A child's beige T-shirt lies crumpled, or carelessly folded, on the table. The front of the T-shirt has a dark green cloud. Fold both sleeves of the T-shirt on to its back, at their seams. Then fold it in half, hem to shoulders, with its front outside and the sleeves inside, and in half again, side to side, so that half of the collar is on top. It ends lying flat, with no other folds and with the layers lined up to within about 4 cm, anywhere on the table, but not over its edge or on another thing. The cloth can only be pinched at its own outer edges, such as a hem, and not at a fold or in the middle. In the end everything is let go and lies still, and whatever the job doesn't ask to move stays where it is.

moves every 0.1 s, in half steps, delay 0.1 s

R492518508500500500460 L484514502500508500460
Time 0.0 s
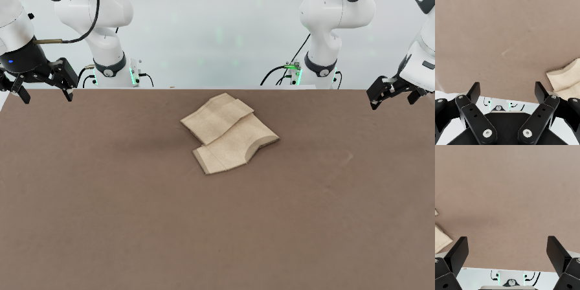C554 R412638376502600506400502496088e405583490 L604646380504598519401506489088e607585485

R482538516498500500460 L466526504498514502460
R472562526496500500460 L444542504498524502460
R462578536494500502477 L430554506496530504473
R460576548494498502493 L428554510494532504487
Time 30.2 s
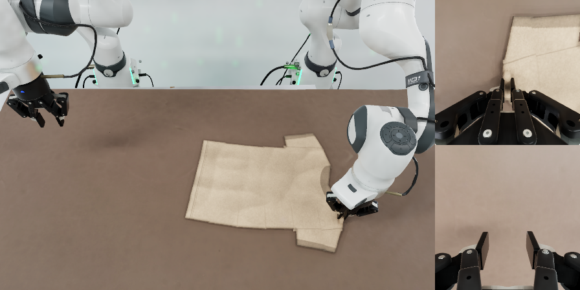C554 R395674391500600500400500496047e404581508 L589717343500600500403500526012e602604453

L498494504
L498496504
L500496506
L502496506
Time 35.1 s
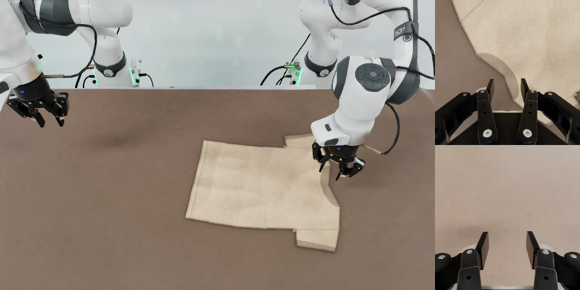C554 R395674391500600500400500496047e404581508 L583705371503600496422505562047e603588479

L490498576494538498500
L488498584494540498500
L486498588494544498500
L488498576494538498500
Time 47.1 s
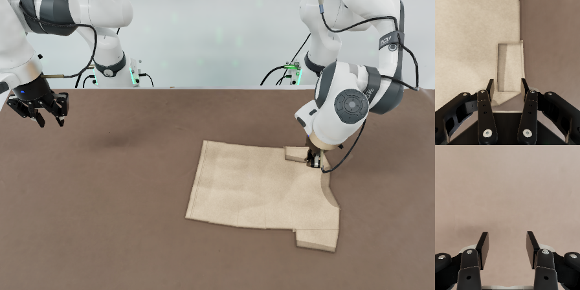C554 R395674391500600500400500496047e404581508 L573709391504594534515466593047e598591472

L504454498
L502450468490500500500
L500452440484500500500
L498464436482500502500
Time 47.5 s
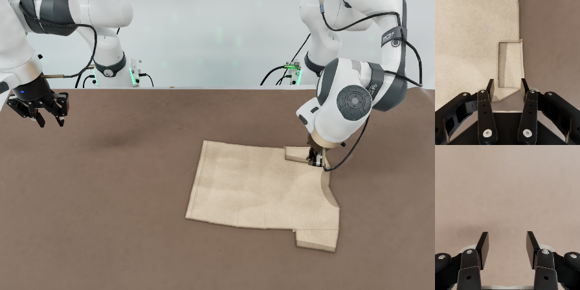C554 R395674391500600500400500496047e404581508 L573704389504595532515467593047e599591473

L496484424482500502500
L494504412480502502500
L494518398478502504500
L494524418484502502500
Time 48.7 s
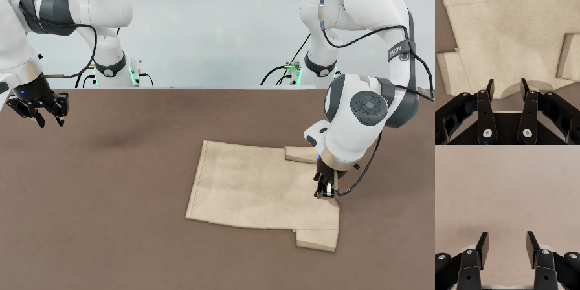C554 R395674391500600500400500496047e404581508 L572703356500600507517494598047e597597462

L494520414482502502500
L492520406480502502500
L490518394478502504500
L492516416482502502500
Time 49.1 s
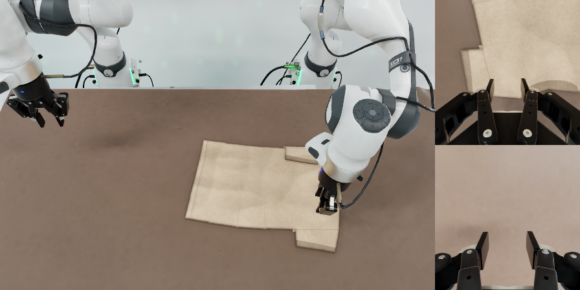C554 R395674391500600500400500496047e404581508 L571705345498600498518502598047e597601458

L492520412482502502500
L490522410480502502500
L490520414482502502500
L490530424484502502500
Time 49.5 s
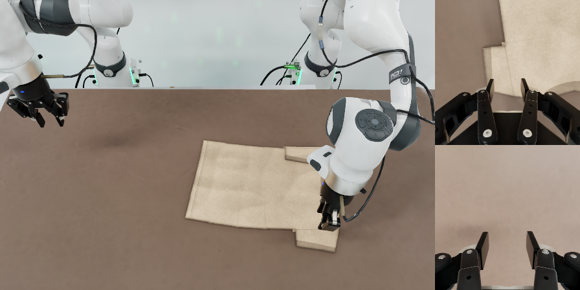C554 R395674391500600500400500496047e404581508 L571707334497599490519510598047e596605453

L492538436486502502500
L492532452490502502500
L494534464492500502500
L494532474494500502500
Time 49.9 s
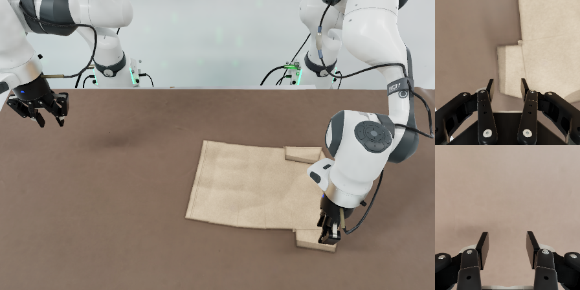C554 R395674391500600500400500496046e404581508 L571711327496599486520515597047e596610449

L494530478494500500500
L492524480494500500500
L492522482
L492522482
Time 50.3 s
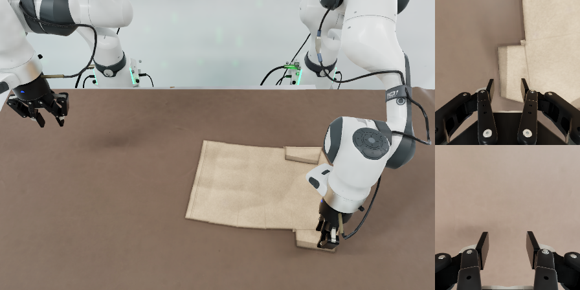C554 R395674391500600500400500496046e404581508 L570715326496599485520515597047e596612447

L494522484
L494524484
L494520484
L494516486
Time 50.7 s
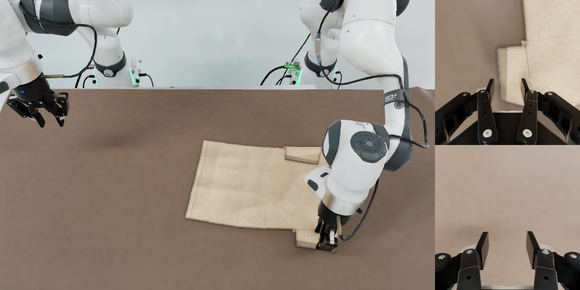C554 R395674391500600500400500496046e404581508 L570718326496599485520516597047e595613446

L494510486
L496506486
L496504486
L496504486
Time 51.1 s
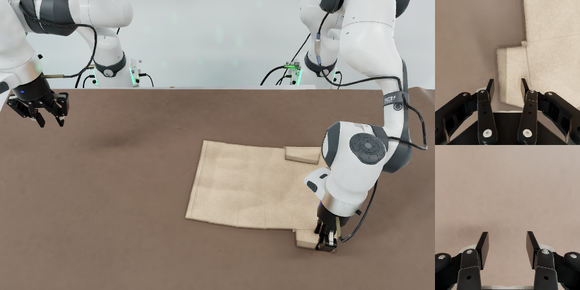C554 R395674391500600500400500496046e404581508 L570719326496599485520516597047e595613446

L496506488
L496506492
L496504494
hold
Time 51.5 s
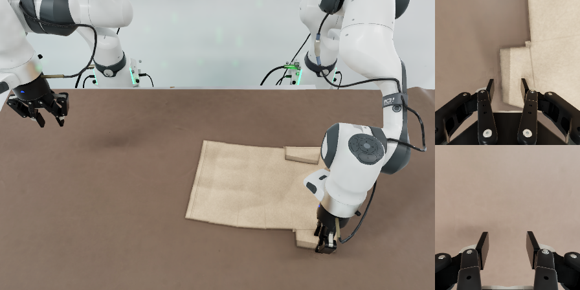C554 R395674391500600500400500496046e404581508 L570719324496598483520518596047e595614445

hold
hold
hold
hold
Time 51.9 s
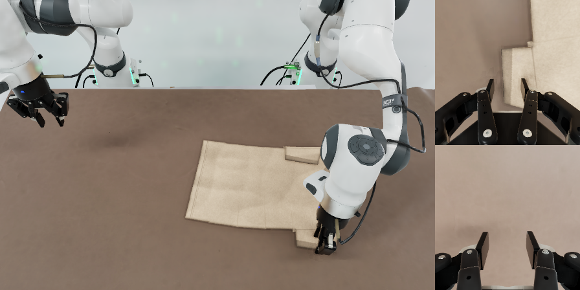C554 R395674391500600500400500496046e404581508 L570719324496598482520518596047e595614445

hold
hold
hold
hold
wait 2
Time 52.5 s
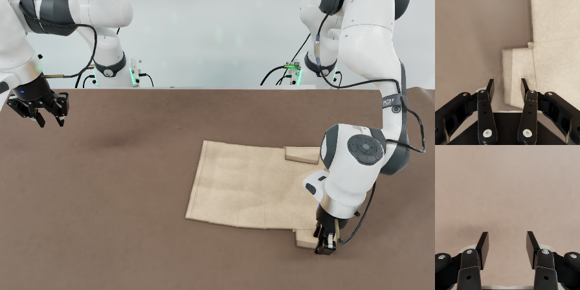C554 R395674391500600500400500496046e404581508 L569719324496598482520518596047e595614445

hold
L502500502
L502500502
L502500502
L502500502
L502500502
L502500502500500500460
L502500502500500500460
L502500502500500500460
L502500502500500500468
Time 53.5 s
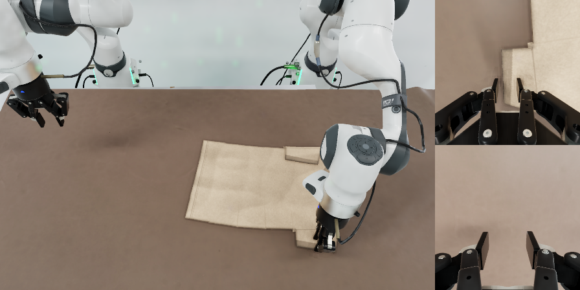C554 R395674391500600500400500496046e404581508 L569719324496598483519518596025e595614445

L502500502500500500483
L500500502500500500489
L500500502500500500489
L500500504500500500489
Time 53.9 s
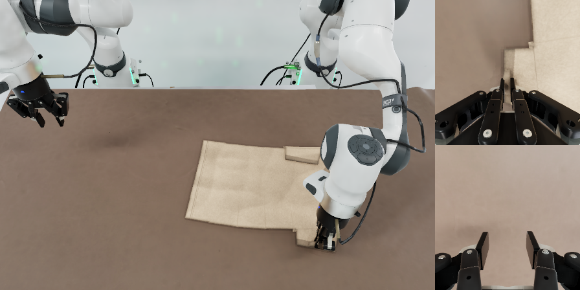C554 R395674391500600500400500496046e404581508 L570719324496598483519518596012e595614445

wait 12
L500478504
L500460506
L500438516500496500490
L502422530502492500490
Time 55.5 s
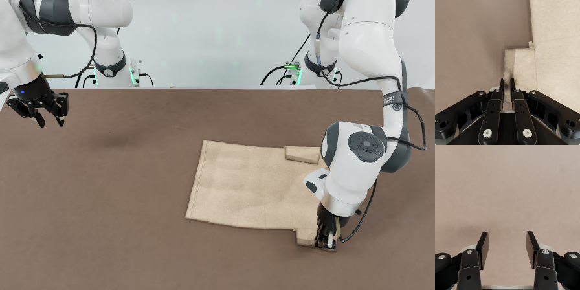C554 R395674391500600500400500496046e404581508 L570716324496598481519519596012e595611447

L504422552500486500490
L506428568498484500490
L508452584490480500490
L508474590484480500490
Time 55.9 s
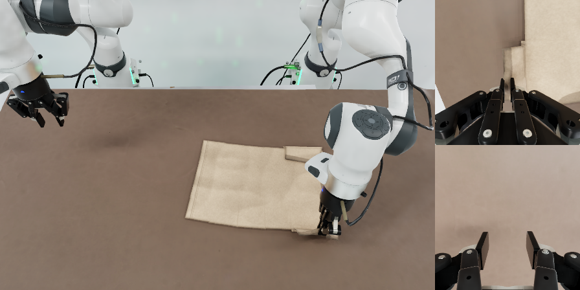C554 R395674391500600500400500496046e404581508 L570706329497598480512520597012e596605453

L508502592480480500490
L508520596480480500490
L506530582482484500490
L506532568486486500490
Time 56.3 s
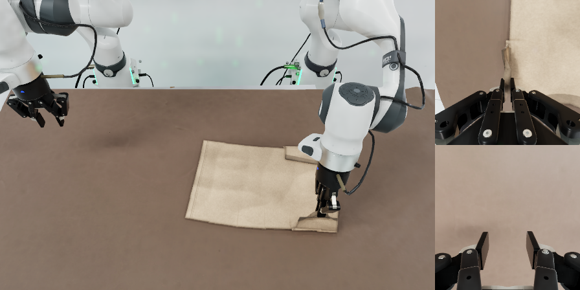C554 R395674391500600500400500496046e404581508 L570705341499595470502530595012e597596464

L504520542492492500490
L502508520
L502498504498500500535
L502494494498500500535
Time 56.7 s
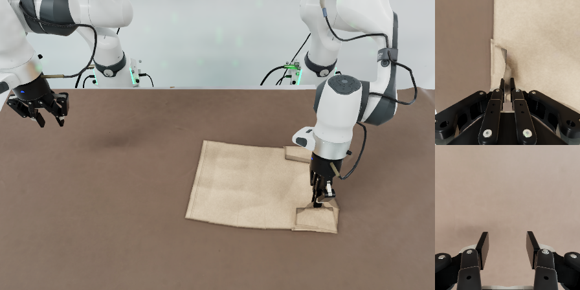C554 R395674391500600500400500496046e404581508 L571709348500594466497534594012e597593469

L500494492498500500535
L500494494498500500526
L500496494498500500514
L500496494
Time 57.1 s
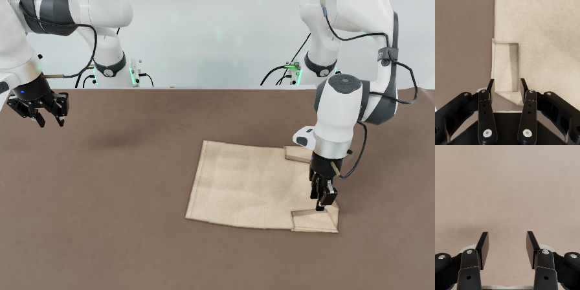C554 R395674391500600500400500496046e404581508 L571709348500594466497534594046e597593469

L500498496
hold
hold
hold
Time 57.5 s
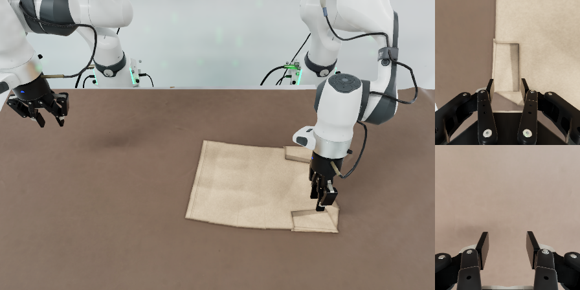C554 R395674391500600500400500496046e404581508 L571708348500594465497535594047e597593469

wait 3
L492480494
L484460490
L458452498504488502500
L434452512508478504500
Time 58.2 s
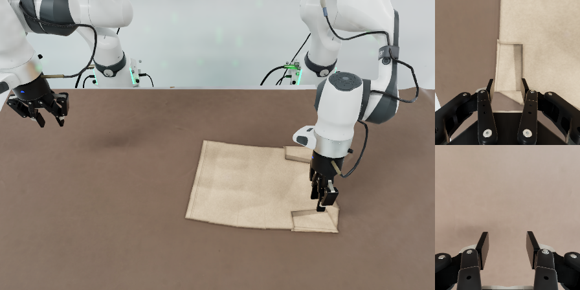C554 R395674391500600500400500496046e404581508 L570706346500593464496536593047e597593470

L434466518508478502500
L424484526510474504500
L422502532512468506500
L436510530510470504500
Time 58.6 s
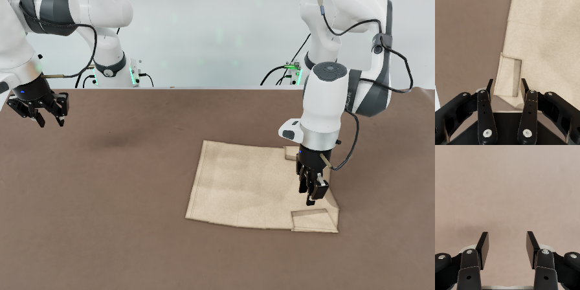C554 R395674391500600500400500496046e404581508 L561700349502594467484533593047e595592472

L430514530510468504500
L424518530512464506500
L434518524510468504500
L424520522512468504500
